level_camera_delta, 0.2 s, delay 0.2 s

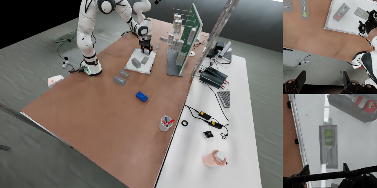R 105 770 1193, 6 100 -7, -92 8 37, 72. L 175 366 1502, -59 79 -17, 5 -17 -98, 76. Camera 876, 4 80 60, 100 -6 0

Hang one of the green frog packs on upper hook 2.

R504511508507501507499 L500500500500500500501
